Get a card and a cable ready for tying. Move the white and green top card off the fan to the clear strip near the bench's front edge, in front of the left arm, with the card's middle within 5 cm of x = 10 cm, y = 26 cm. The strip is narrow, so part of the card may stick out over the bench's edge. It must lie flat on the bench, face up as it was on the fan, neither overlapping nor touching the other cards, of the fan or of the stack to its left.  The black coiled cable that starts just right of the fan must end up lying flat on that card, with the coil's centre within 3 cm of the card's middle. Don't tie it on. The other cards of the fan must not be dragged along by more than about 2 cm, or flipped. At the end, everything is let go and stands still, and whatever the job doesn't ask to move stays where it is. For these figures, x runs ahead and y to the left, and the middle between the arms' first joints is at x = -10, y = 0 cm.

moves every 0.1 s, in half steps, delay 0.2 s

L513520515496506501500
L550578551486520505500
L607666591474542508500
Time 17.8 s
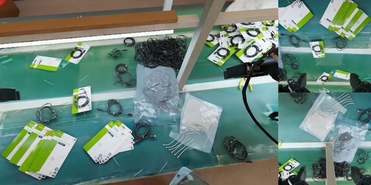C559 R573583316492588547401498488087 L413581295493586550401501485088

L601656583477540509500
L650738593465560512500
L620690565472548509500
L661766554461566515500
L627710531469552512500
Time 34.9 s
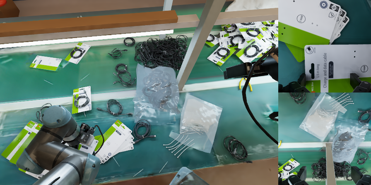C559 R573583316492588547401498488087 L433686285496600491464491407088

L497500461
L496500459
L495500457
L495500462
L494502460502500499500
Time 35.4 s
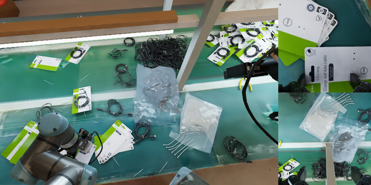C559 R573583316492588547401498488087 L433685279497600492464491407088

L493504459503498498500
L493504461
L493504461506500498500
L491504460506500498500
L494504463506500498500
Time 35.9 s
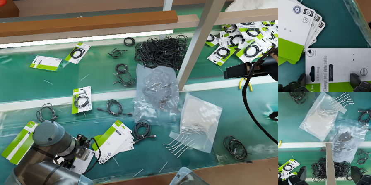C559 R573583316492588547401498488087 L431686273497600493464492407088

L495502462
L496502459
L495502462
L498502465
L497500468
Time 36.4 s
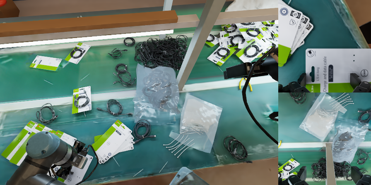C559 R573583316492588547401498488087 L430686267498600495465495407088

L498500477
L497500482
L500492493
L502482503
L505472507500502500465
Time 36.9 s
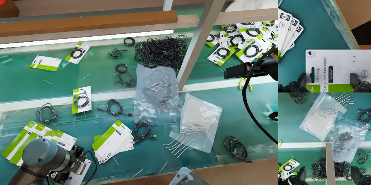C559 R573583316492588547401498488087 L430686263498600495465495407088

L505462511500502500465
L504466509500502500465
L505462507
L503460505500500500478
L502462503500500500492
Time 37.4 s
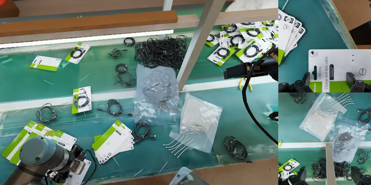C559 R573583316492588547401498488087 L430682263498600495464495407069

L502472503
L501482502
L501490502
L501494502
L501496502
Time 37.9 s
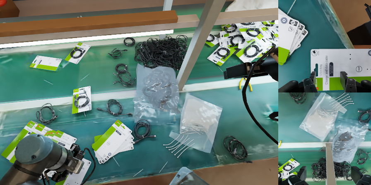C559 R573583316492588547401498488087 L430678264498600495465495407053

hold
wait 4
L510498510502506499500
L533488538502518499500
L572474576502536499500
L624462619503556498500
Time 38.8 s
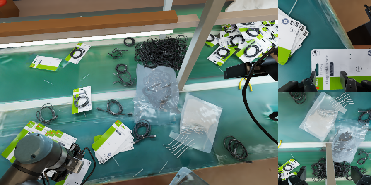C559 R573583316492588547401498488087 L431677264498600495464495407053

L680458655503576498500
L655468629503564498500
L697476641503576498500
L739488641503584498500
L698496611502568499500
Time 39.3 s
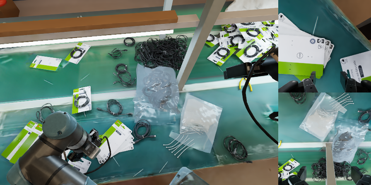C559 R573583316492588547401498488087 L449672281498600497439497421053

L736508609501576497500
L755522593502580496500
L706522569501564497500
L717532556502564496500
L698536540502558499500
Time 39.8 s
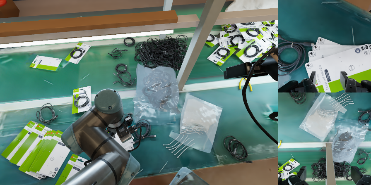C559 R573583316492588547401498488087 L482671299499600499413498450053

L666534529502548499500
L619526517502534499500
L573518510502520499500
L538510505500510500500
L518506502
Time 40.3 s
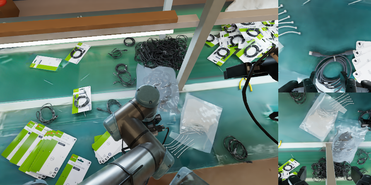C559 R573583316492588547401498488087 L509675305500600500403500476053

L508504502
hold
hold
hold
hold
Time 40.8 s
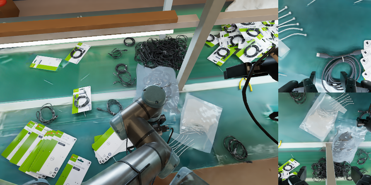C559 R573583316492588547401498488087 L513676305500600500402500479053

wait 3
L496508501
L494518502500498500500
L492526503500496500500
L493524505
L495526503
L497526502
L497522502
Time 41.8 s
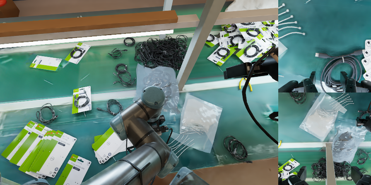C559 R573583316492588547401498488087 L512679305500600500402500478053

L498518501502500499482
L498514501502500499482
L498510501500500500460
L498506501500500500460
L498504501500500500460
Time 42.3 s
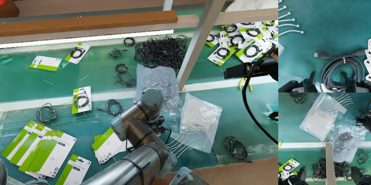C559 R573583316492588547401498488087 L512682306500600500403500477048

L500502500500500500465
L500500500500500500477
L500500500500500500486
L500490500500500500486
L500478500500500500486
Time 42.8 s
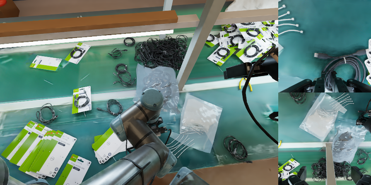C559 R573583316492588547401498488087 L512682306500600500403500477015

L500466500
L501456502
L501456502
L501466502
L501476502
L501486502
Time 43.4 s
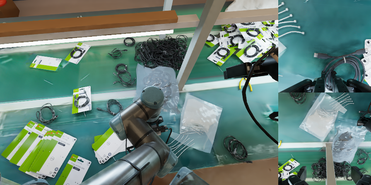C559 R573583316492588547401498488087 L512678306500600500403500477014

L501492502
L500494500
hold
hold
hold
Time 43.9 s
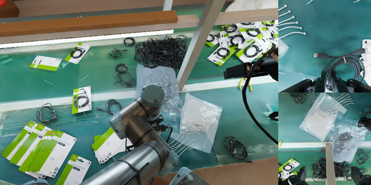C559 R573583316492588547401498488087 L512676306500600500403500477014

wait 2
L486500497500496500490
L448488492500486500490
L392474478500472500490
L328462459500456500490
L267456431500440500490
L304466439500450500490
